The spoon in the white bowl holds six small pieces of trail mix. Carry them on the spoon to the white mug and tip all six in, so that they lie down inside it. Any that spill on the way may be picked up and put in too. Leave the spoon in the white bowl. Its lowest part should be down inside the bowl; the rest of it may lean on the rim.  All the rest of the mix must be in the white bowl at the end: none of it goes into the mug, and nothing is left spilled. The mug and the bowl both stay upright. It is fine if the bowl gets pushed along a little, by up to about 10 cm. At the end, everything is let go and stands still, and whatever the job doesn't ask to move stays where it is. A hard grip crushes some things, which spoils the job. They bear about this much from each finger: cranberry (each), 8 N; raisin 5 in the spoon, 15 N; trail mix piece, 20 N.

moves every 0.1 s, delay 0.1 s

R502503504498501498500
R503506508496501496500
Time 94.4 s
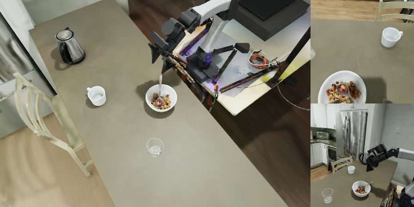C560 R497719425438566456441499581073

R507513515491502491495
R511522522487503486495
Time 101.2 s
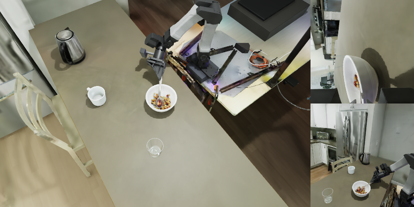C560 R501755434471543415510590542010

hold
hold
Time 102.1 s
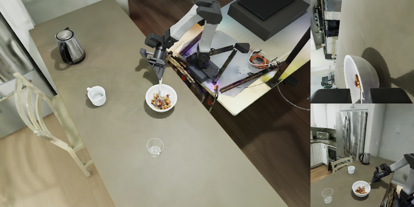C560 R501754434471542414510590541001

R499462507484499506500
R498458506484498506500
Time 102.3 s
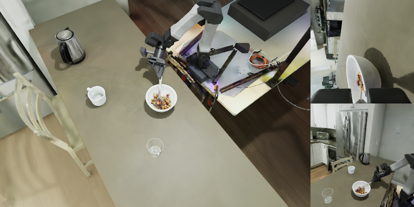C560 R500752434470540413509592539001

R498456503486497506500
R500462500490496504500
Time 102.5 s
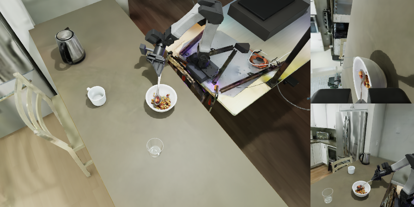C560 R499748435468534412508594534001

R498466500492497504500
R499473501494498503500
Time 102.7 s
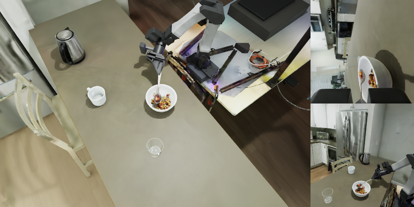C560 R499745435468531411506595531001

R502479501494498501500
R502483501495498500500
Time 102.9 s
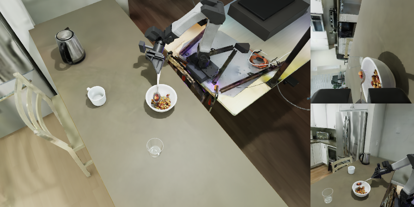C560 R498743435468530410504595531001

R502484501495498500500
R502484501495498501500
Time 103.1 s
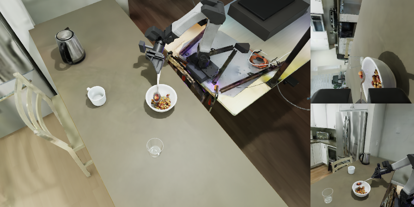C560 R498743435468530410504595530001

R502484501495498501500
R502486501496498501500
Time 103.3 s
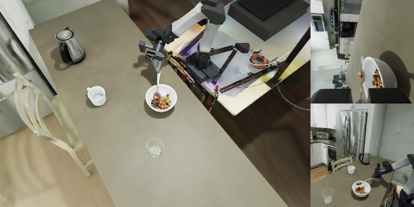C560 R498742435468529410505596529001

R502490501497498501500
R502495500
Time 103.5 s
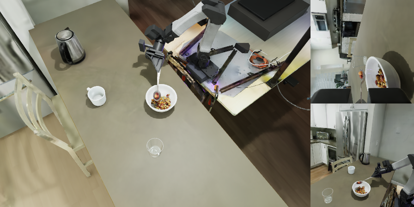C560 R498740435469527409503596527001

R502500500
R502502500
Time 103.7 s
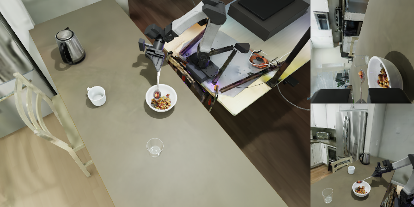C560 R498739435469526408502596526001

hold
hold
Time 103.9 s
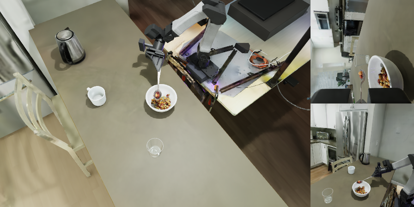C560 R499739435470525408503597526001

hold
hold
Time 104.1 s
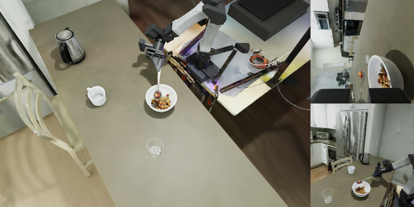C560 R499739435470526408503597526001

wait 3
R496500500501502500500
R492498501501504500500
R482496501500508500500
R472493502501512501500
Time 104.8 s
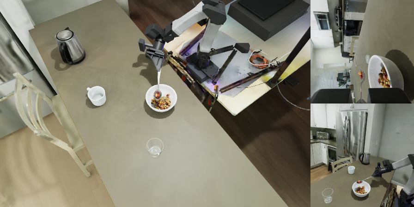C560 R499738435470526408505597525001

R459491502501518502500
R450491502502521502500
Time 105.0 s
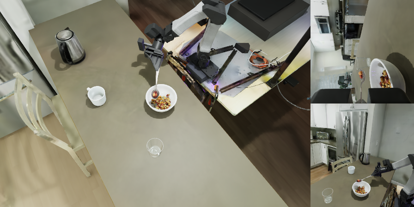C560 R495737436466526410507597525001

R456493501502518502500
R452494501501520502500
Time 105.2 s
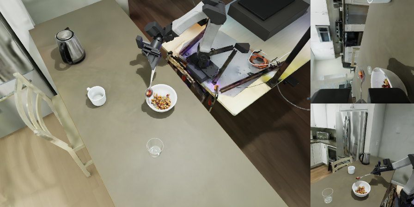C560 R490736436457526413509596525001

R448495498501521502500
R448495498501521502500
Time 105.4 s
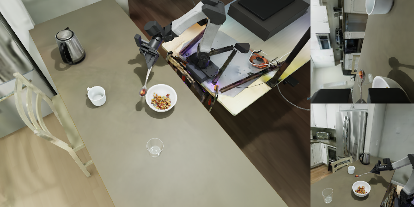C560 R485736437451527417511596525001

R445494498501522503500
R441494498500523503500
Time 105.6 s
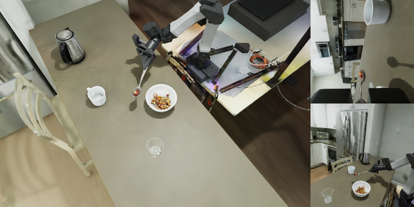C560 R479736436444528422514596525001

R444495498500522503500
R443496497500523503500
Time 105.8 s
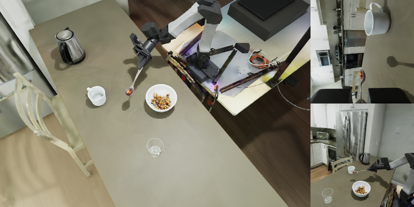C560 R472736435438529427516596524001

R443496497500524504500
R445496497500523504500
